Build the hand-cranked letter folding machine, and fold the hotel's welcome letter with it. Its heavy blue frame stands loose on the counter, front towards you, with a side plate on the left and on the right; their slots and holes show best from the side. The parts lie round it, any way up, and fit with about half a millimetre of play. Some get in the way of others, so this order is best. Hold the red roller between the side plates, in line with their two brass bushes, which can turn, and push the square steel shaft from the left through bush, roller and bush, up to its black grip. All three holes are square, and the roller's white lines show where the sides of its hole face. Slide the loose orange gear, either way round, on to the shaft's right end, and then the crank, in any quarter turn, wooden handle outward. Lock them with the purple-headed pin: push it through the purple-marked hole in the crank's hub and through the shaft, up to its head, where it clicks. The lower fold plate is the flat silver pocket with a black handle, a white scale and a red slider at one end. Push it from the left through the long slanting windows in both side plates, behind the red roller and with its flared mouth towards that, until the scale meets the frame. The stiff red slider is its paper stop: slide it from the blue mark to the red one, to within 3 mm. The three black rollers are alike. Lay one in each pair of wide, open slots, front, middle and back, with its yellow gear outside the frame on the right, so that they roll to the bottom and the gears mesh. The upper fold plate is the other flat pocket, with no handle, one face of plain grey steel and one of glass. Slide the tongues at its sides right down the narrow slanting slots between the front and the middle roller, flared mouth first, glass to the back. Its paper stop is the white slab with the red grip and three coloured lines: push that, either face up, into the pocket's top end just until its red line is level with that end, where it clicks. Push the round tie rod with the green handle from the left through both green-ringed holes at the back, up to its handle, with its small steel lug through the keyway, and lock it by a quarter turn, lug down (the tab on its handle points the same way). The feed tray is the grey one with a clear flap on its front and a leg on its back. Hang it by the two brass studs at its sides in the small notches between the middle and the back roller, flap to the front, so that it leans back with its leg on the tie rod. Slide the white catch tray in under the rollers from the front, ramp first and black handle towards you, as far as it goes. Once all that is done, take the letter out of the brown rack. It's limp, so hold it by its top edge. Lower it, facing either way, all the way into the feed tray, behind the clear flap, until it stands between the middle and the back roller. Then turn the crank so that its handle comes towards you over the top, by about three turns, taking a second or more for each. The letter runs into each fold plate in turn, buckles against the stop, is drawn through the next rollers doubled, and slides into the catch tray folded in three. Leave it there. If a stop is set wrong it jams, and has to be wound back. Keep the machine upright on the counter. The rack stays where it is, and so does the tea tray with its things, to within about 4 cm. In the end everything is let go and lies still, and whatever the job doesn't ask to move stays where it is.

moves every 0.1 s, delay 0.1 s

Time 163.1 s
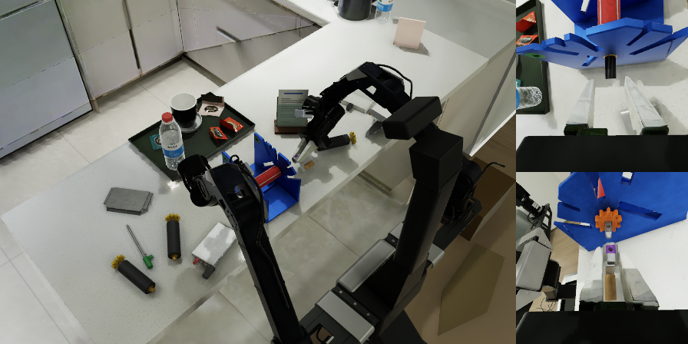C549 R528771497437530429444546569019 L484762459535572560561531427037

L508515507
L505511506
L504510506
L505510507
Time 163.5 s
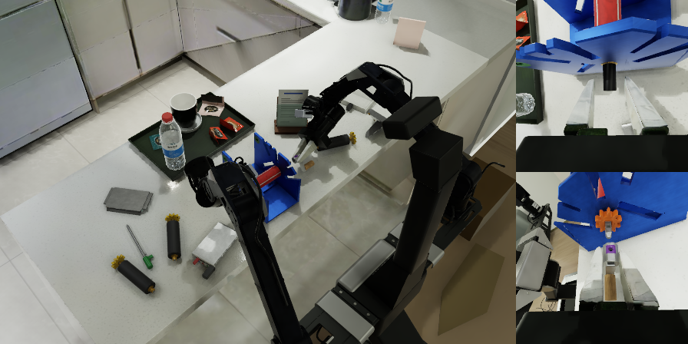C549 R528771497437530429444546569019 L487768462535572559561530427037

L505509505
L504507505
L503506505
L503507505
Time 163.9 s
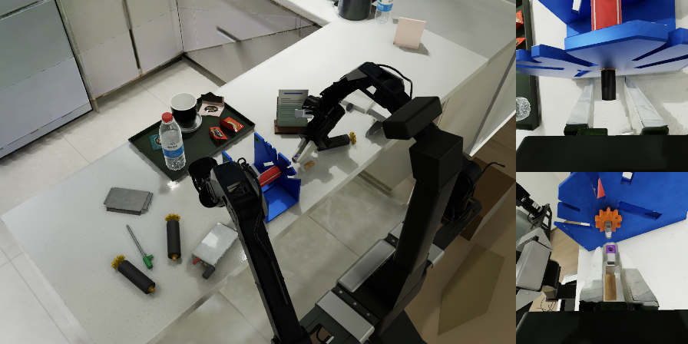C549 R528771497437530429444546569019 L488771464535573559561530427037

L503507505
L502506504
L501503503
L501501502
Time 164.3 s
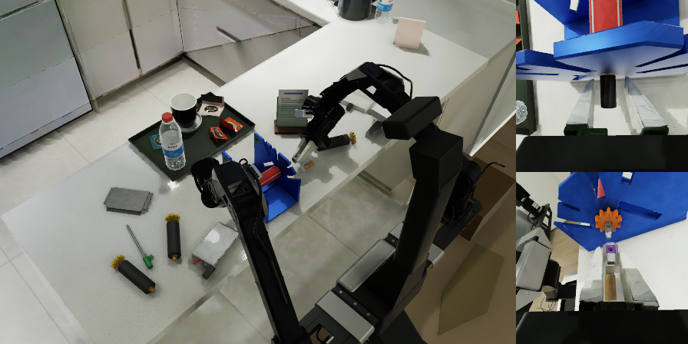C549 R528771497437530429444546569019 L489773465536573559561530426037

hold
hold
hold
hold
L500500501500500500468
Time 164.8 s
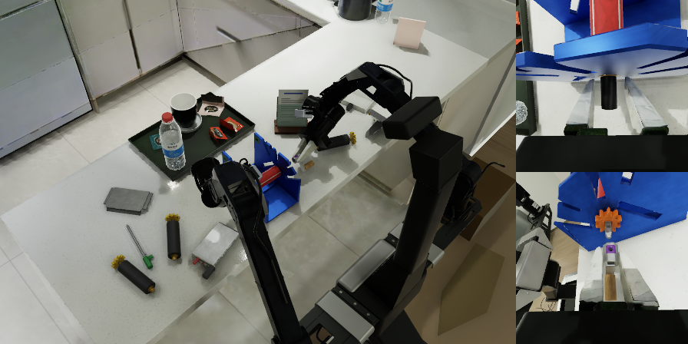C549 R528771497437530429444546569019 L489773466535573559561530427037

L500500500500500500468
L500500500500500500483
L500500500500500500490
L500500500500500500490
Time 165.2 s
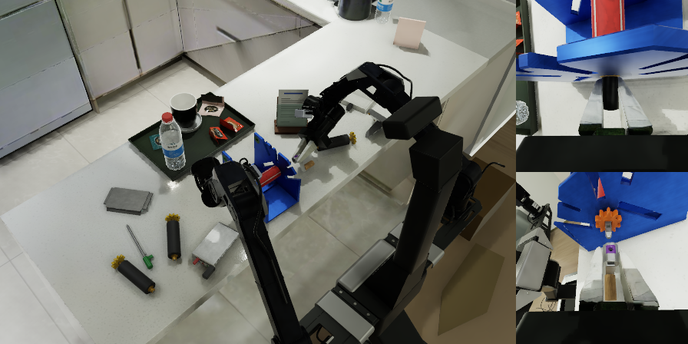C549 R528771497437530429444546569019 L489773466535572559561531427017

L500500500500500500490
hold
hold
L501500500
L502500501
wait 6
R497499497 L502500501
R495499494 L503500502
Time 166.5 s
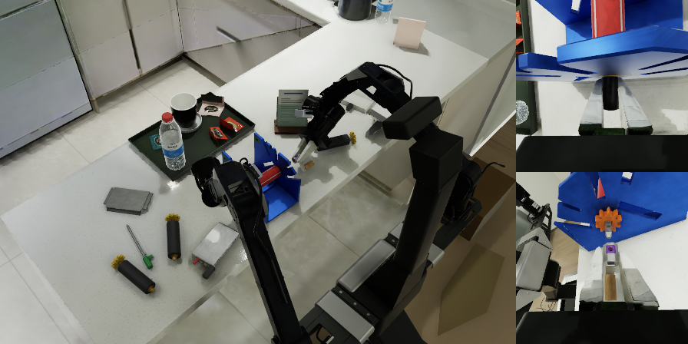C549 R528771497437530429445547569019 L489773466535573559561531427017

R493499492 L503500502
R493500491 L502501501
R494501492 L502501501
R495501493 L502500501
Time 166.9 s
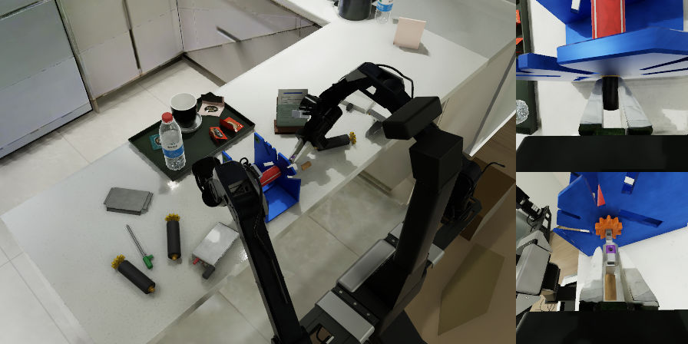C549 R525770495436530429444546569019 L489773466534573559561531427017

R495502493 L502500502
R494502493 L502500501
R493501492 L502501501
R493501492 L502501501
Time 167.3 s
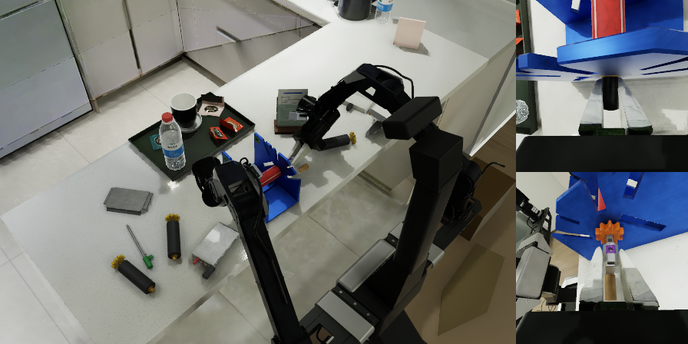C549 R523770493436530429445547569019 L489773466534573559561531427017

R493501493 L502500501
R495501495 L502501501
R495501495 L502501501
R495501495 L502500501
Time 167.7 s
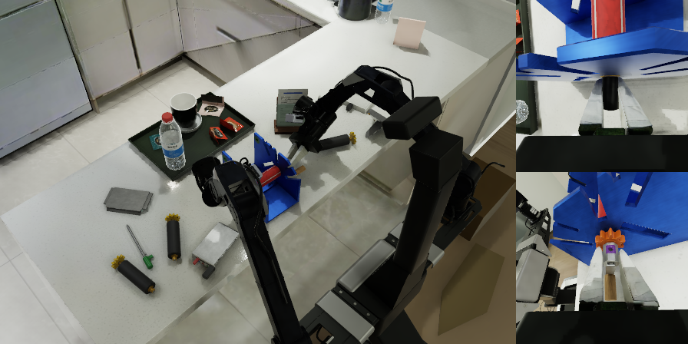C549 R520770491437530429445547569019 L489773466534573559561531427017

R495501494 L502500501
R497501496 L502500502
R498501496 L502500502
R498501496 L502501501
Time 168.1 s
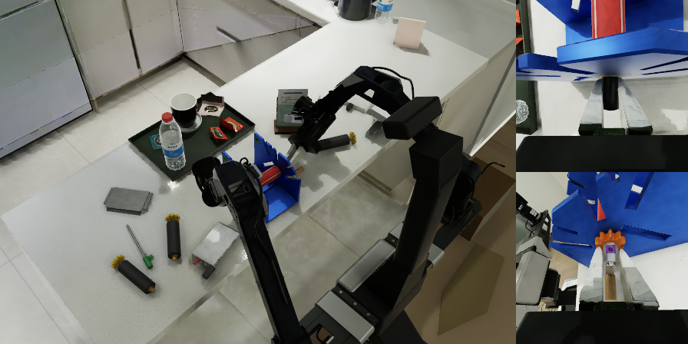C549 R520770490436530429445547569019 L489773466534573559561531427017

R498501496 L502501501
R498501496 L502501501
R498501496 L502500501
R498501496 L502501501
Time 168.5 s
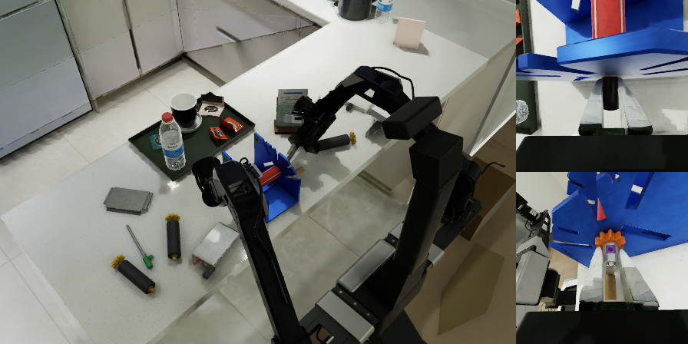C549 R520770490436530429445547569019 L489773466534573559561531427017

R498501496 L502501501
R498501496 L502500501
R498501496 L502500502
R498501496 L502500502
R498501496 L502501501
R498501496 L502501501
R499500498500499500516 L501501500
R500500500500500500516 L500501500
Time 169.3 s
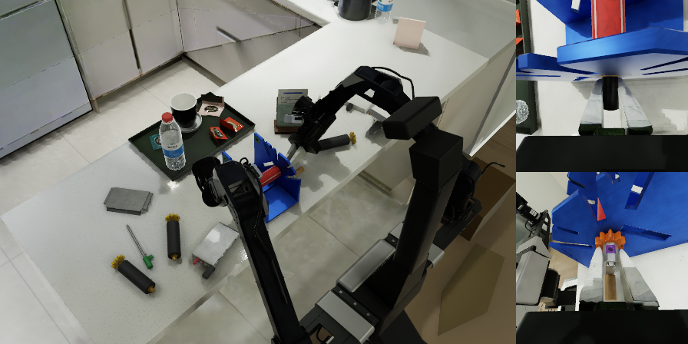C549 R519770490436530429445546569023 L489773466534573559561531427017

R507498507500500499511
R514497514
R514496517
R510498515498503499500
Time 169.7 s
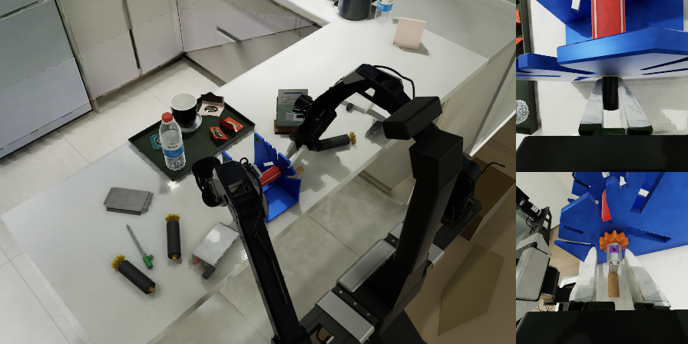C549 R521768491437531428443544569034 L489773466534573559561531427017

R508500510
R509501509
R509500509
R509500510
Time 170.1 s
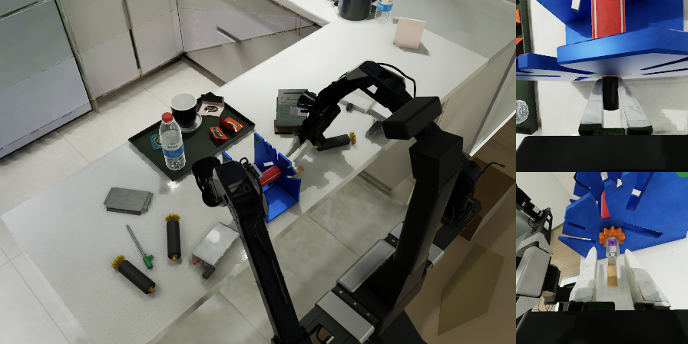C549 R524766495436530429443544569034 L489773466534573559561531427017

R508501509
R508501509
R508502509
R506502508
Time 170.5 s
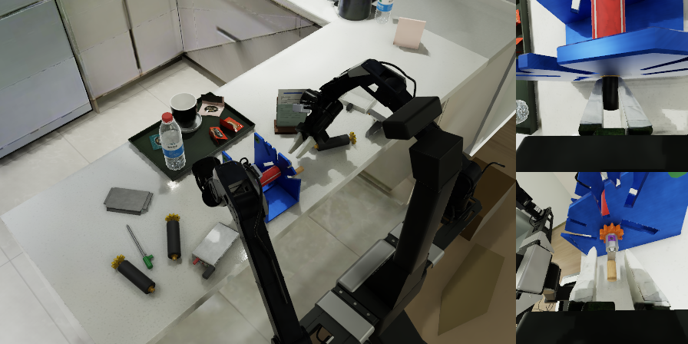C549 R526765497436530429443544570034 L489773466534573559561531427017

R504503505
R503503503
R504503502
R504503502
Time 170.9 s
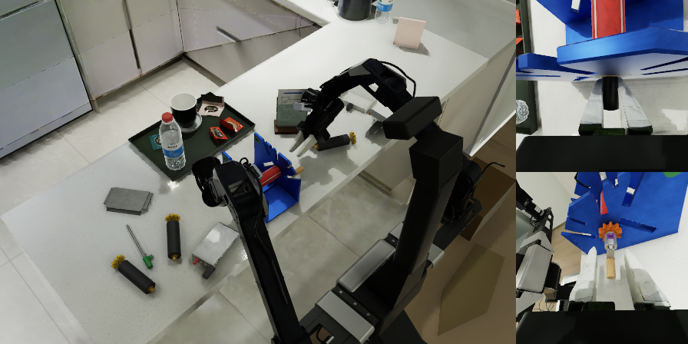C549 R526765498436530429444544570034 L489773466534573559561531427017

R503503502
R503503502
R502502501
hold
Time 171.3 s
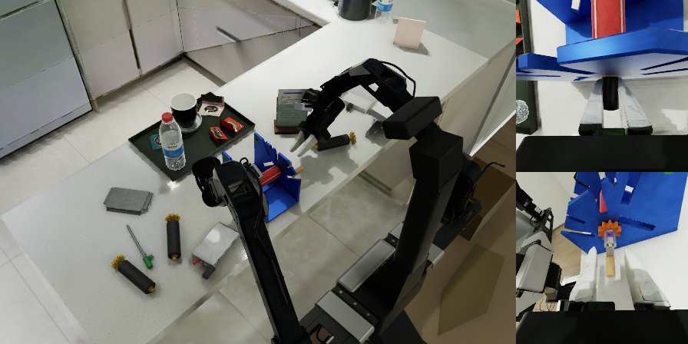C549 R527766498436530429444545570034 L489773466534573559561531427017

hold
hold
L500500500500501500518
L500500500500501500518
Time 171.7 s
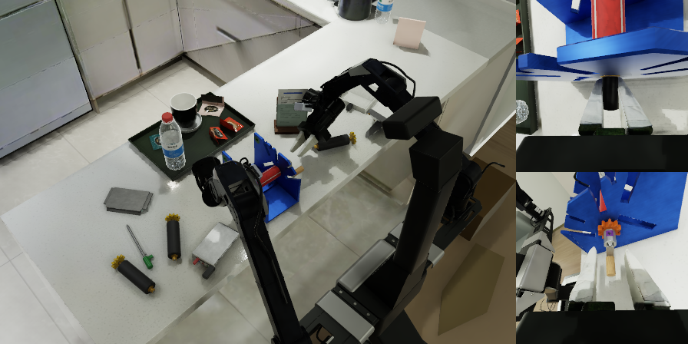C549 R527766499436530429445546570034 L489773466535573559561530427021

L499501499500500500512
L495499498
L495498499
L496499498
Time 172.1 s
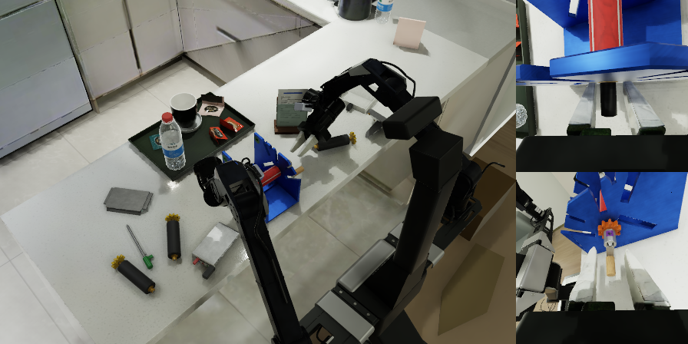C549 R527766499436530429445546570034 L490773467535573559560530426033

L492490491
L489481485
L486474482
L487474482
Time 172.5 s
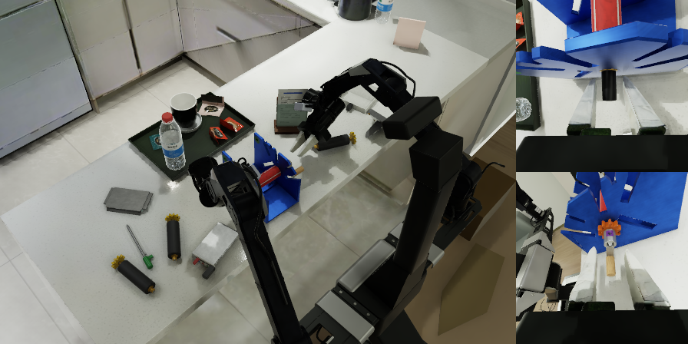C549 R527766499436530429445546570034 L487768462535572559560531427033

L492485488
L497495495
L501501498
L501502498
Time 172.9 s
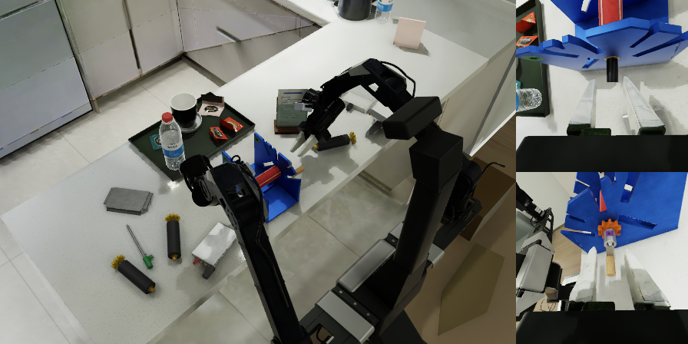C549 R527766499436530429445546570034 L484763460534572560561532427033

L501502499
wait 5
R502482503501507496495
R504463505501514492495
R513465515505514496500
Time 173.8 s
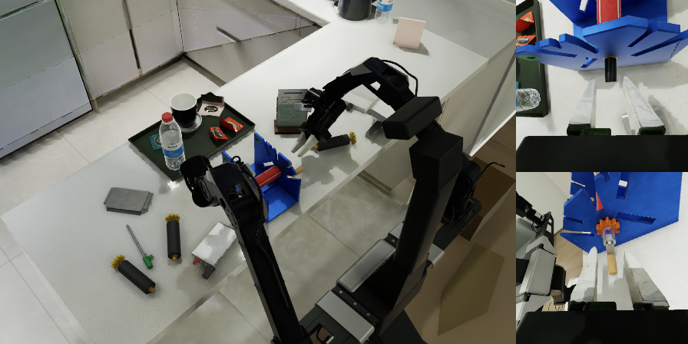C549 R528765499434533433454552572031 L485764459535572560561531427033

R520481524506512498500
R523502527501512494500
R525508526500512493500
R524504527501512494500
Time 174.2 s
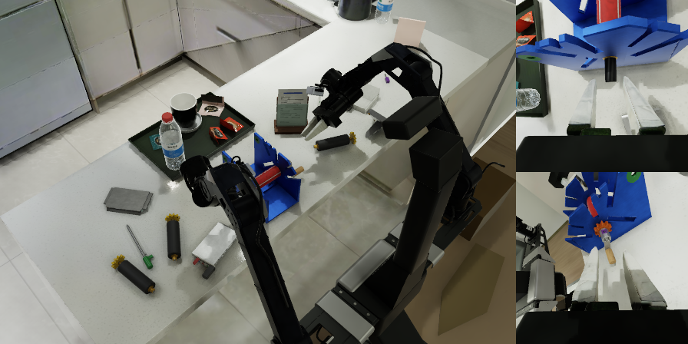C549 R535758508425540447470551581030 L485764459535572560561531427033

R523499527502512495500
R523500528502512494500
R524501528502512494500
R523501528502512495500
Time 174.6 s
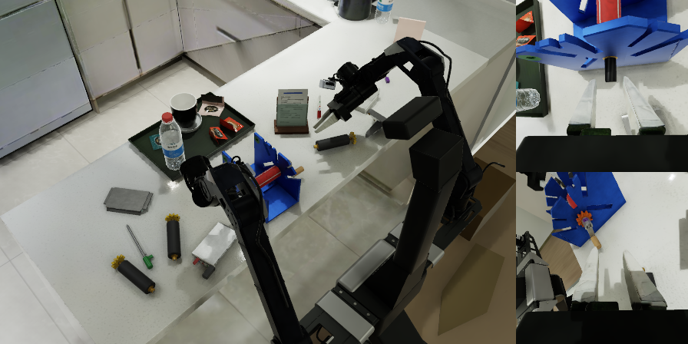C549 R545759520421549462491551585030 L485764459535572560561531427033

R524501528502512495500
R524502528502512494500
R523501528502512494500
R523501528502512494500
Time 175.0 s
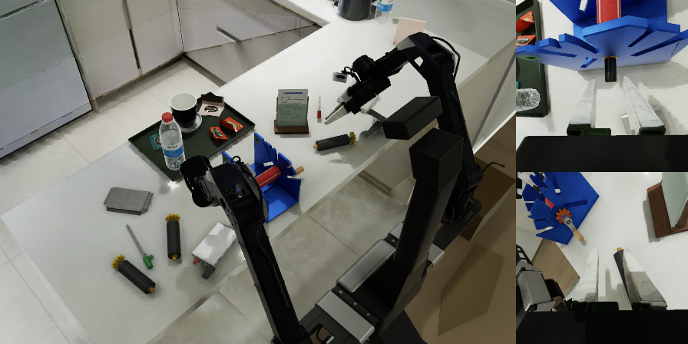C549 R555761531421556476509550586030 L485764459535572560561531427033

R524501529502512494500
R524501528502512495500
R524501529502512495500
R524500530502512494500
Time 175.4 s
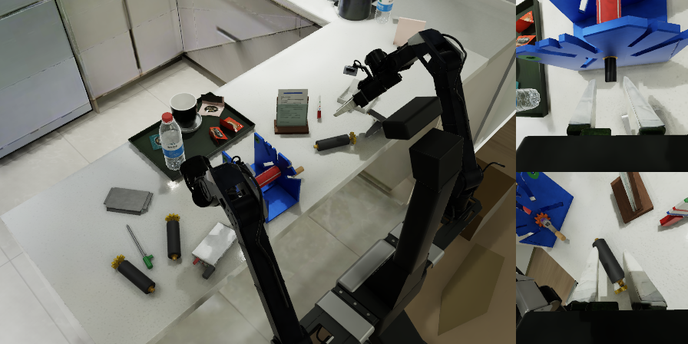C549 R563762540423562488525548584030 L485764459535572560561531427033

R523500529502512494500
R523500528502512495500
R524500529502512495500
R524500529502511494500
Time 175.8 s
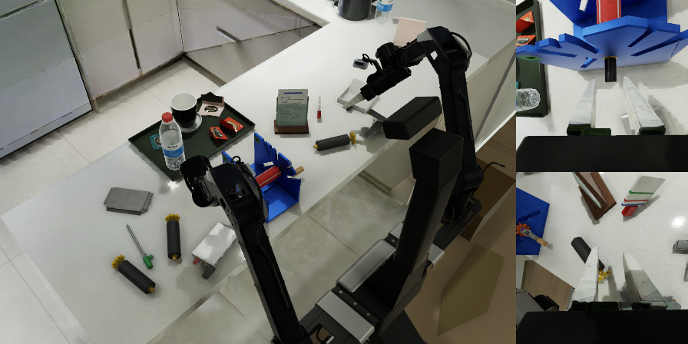C549 R573763551427569501543544579030 L485764459535572560561531427033

R524501530502511494500
R524501529502512494500
R523503528501512494500
R523503528501512494500
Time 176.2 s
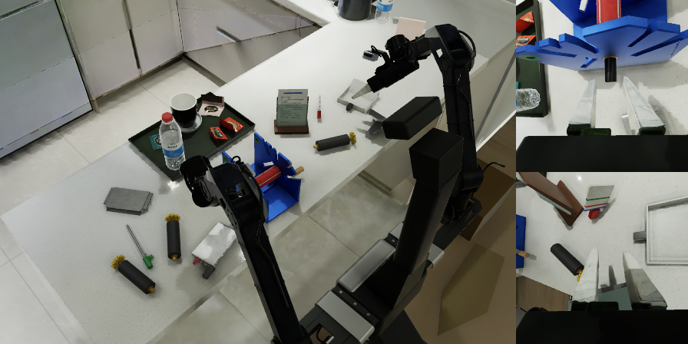C549 R584763564436575516561536571030 L485764459535572560561531427033

R524503529502512494500
R524503528502511495500
R524502528501512495500
R525503529501512494500
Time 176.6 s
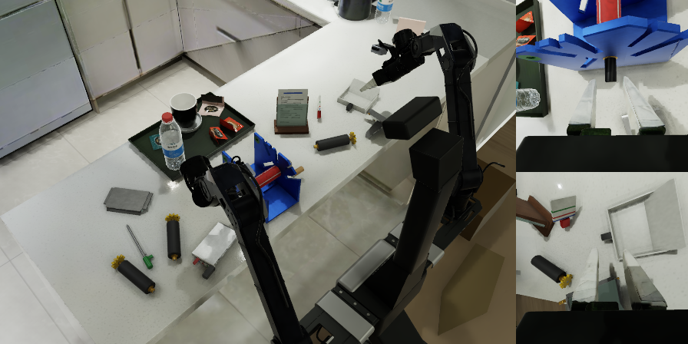C549 R592764574444579526573531562030 L485764459535572560561531427033

R524502528502511494500
R524502529501512494500
R524502529501512494500
R523502529502511494500
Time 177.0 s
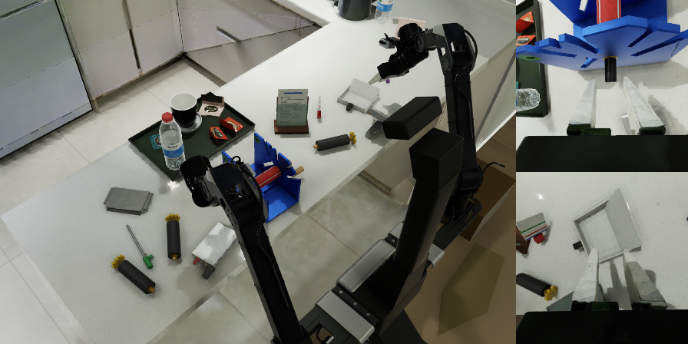C549 R603766586458583537585522547030 L485764459535572560561531427033

R524503528502512494500
R524503529502512494500
R523502528501511494500
R524503529501512494500
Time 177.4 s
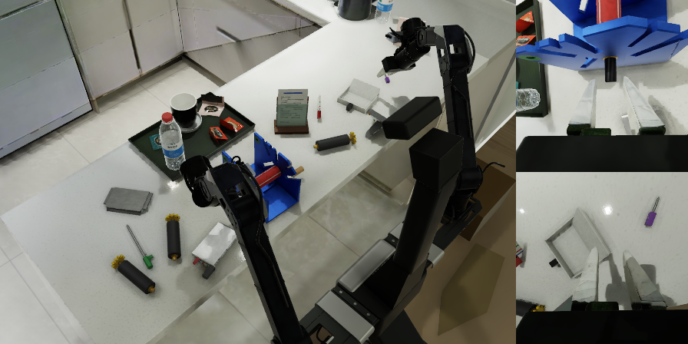C549 R611767595471585543593515534030 L485764459535572560561531427033

R523503528502512495500
R520503525502510495500
R513502516501506497500
R505508509501505497500
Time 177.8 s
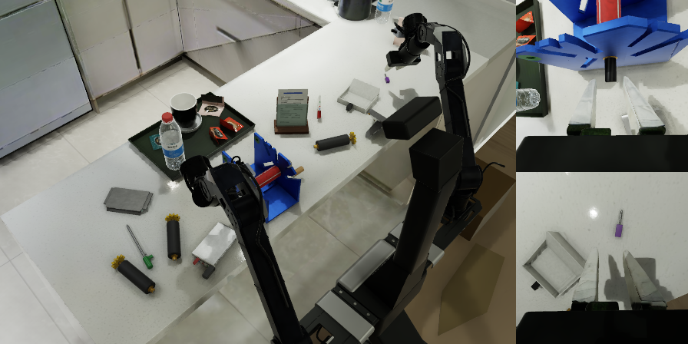C549 R620768605484587547598507520030 L485764459535572560561531427033

R503512505501506497500
R500515503501505497500
R498515501500504498500
R497512500500503498500
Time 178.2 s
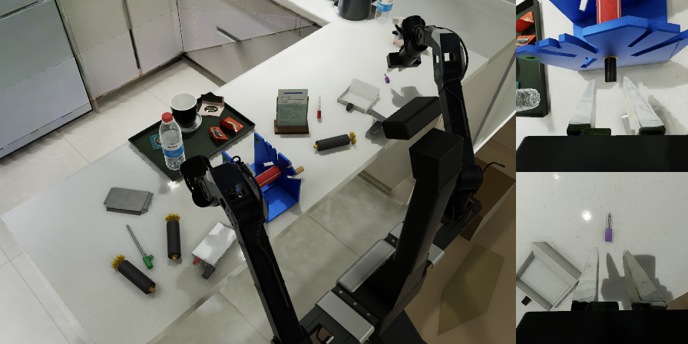C549 R623773607491587549599503511030 L485764459535572560561531427033

R498509501
R498508501501502499500
R499508502501503499500
R498509501500503498500
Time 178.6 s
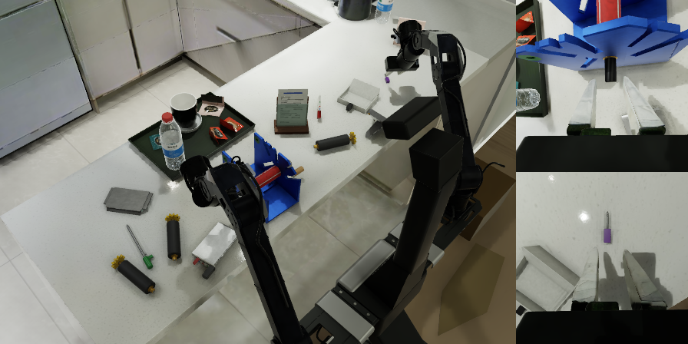C549 R623776607495587550600501508030 L485764459535572560561531427033

R498505501
R497503501
R497500501
R498500501
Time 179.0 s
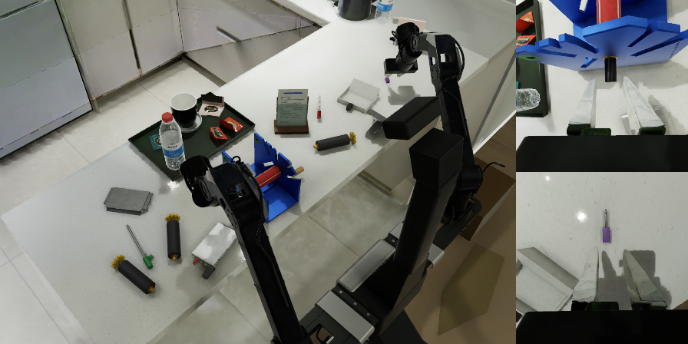C549 R623778607497587549600500506030 L485764459535572560561531427033

R498500501
R498499501
R498500500
hold
hold
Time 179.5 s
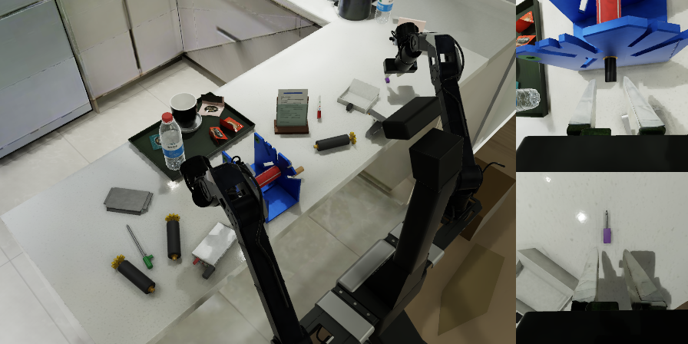C549 R623778607497587550600500506030 L485764459535572560561531427033

hold
hold
R499506504
R498512507
R497516506
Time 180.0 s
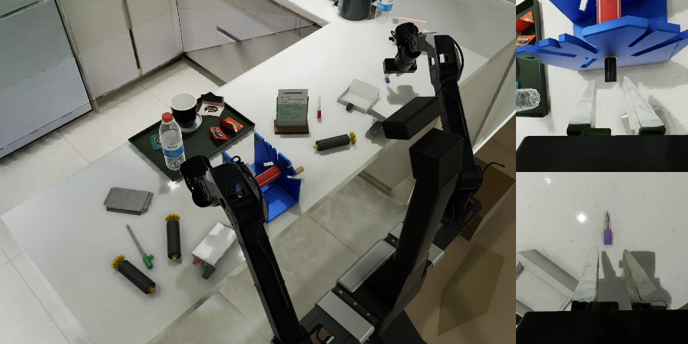C549 R623778608497586551600500506030 L485764459535572560561531427033

R498515504
R499508503
R499505504
R499505504
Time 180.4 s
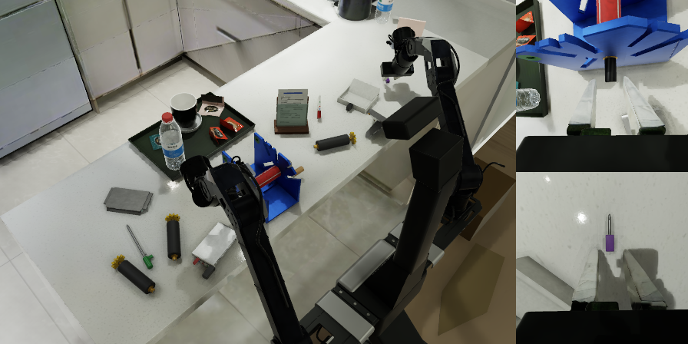C549 R622783610497586550600500506030 L485764459535572560561531427033

R500507503
R500509502
R500509503
R500505502
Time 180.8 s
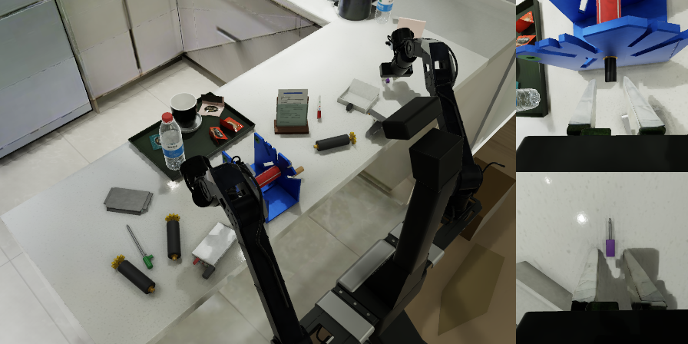C549 R622785612497586550600500506030 L485764459535572560561531427033

R500502500
hold
hold
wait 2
R500500500500500500470
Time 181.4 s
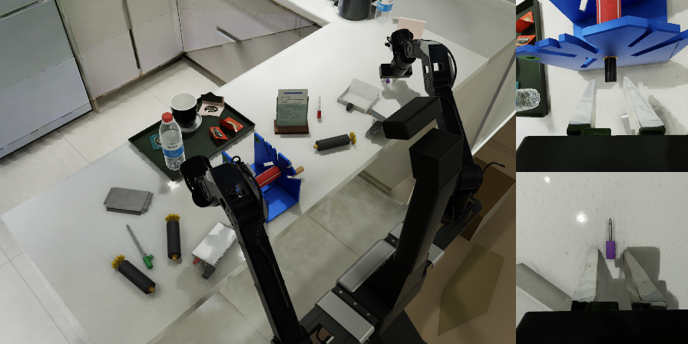C549 R622786612497586550600500506030 L485764459535572560561531427033

R500500500500500500470
R500500500500500500485
R500500500500500500490
R500500500500500500490
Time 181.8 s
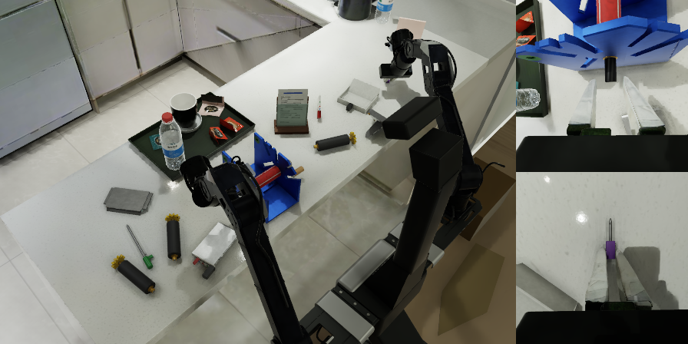C549 R622786612497586550600500506011 L485764459535572560561531427033

R500500500500500500490
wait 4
R501480491
R501460482
R497445483
R492440489
R482464484
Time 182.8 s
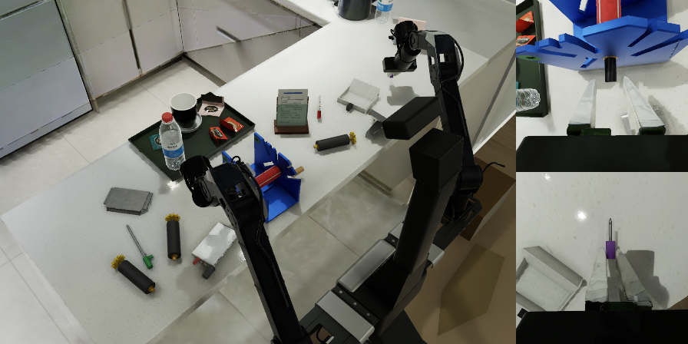C549 R621770606497587550600500506011 L485764459535572560561531427033

R475487477
R471503471
R472505470
R473501472500499501490
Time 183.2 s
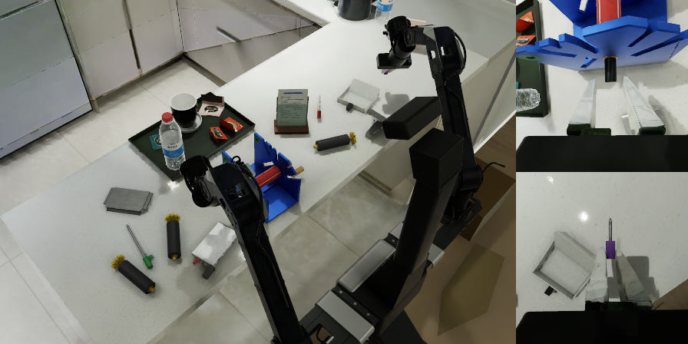C549 R612767597497587550600500505011 L485764459535572560561531427033

R473497474
R473496473
R473499473
R473499473
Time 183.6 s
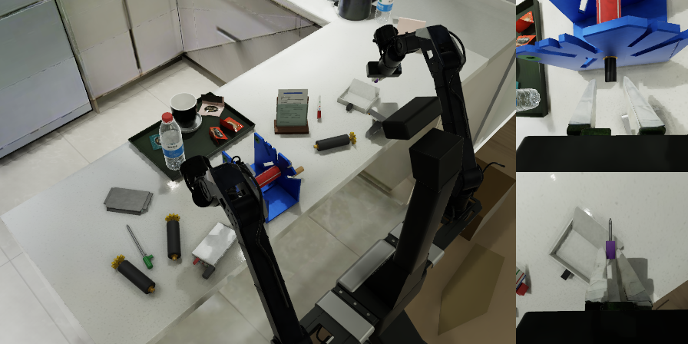C549 R601767586496587550600501505011 L485764459535572560561531427033

R472499473
R472498473
R472498474
R473498474
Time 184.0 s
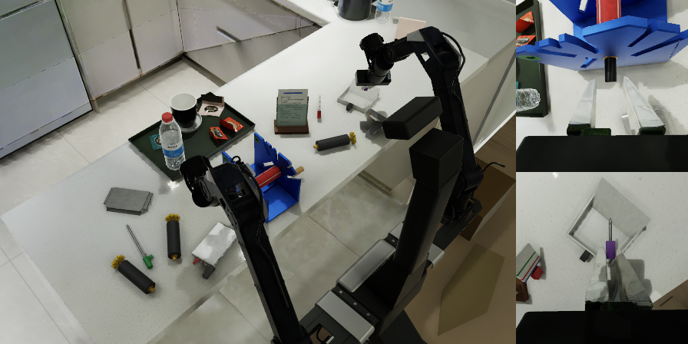C549 R591767576497587550600501505011 L485764459535572560561531427033

R472498474
R472498474
R472498474
R472498474
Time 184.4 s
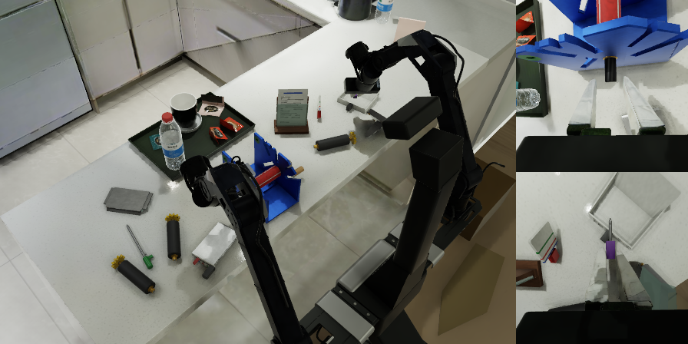C549 R581767566497587550600501505011 L485764459535572560561531427033

R472499474
R472499473
R473499472500498500490
R473499473
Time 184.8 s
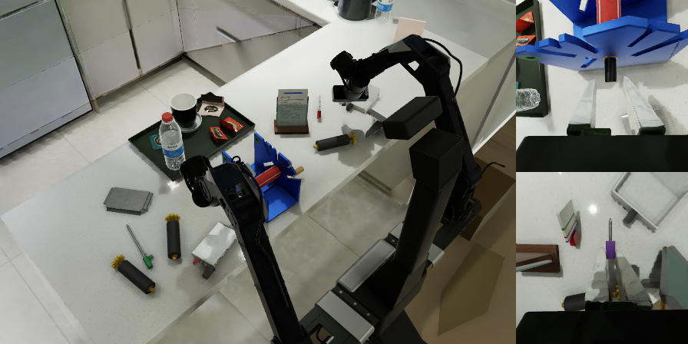C549 R569767555496586551600501506011 L485764459535572560561531427033

R473499473
R474499474
R475499477
R483500484
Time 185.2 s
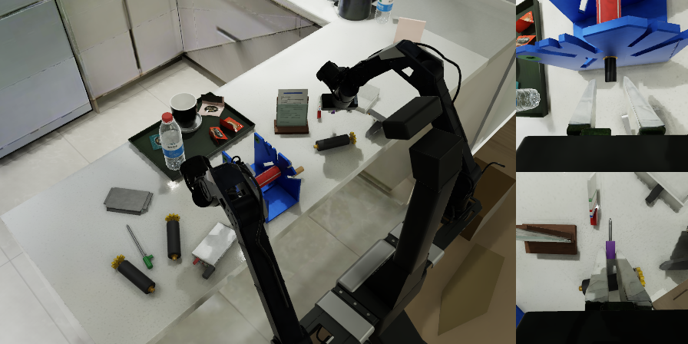C549 R560766546495586551600502506011 L485764459535572560561531427033

R491509492
R495515496
R498517498
R499515498
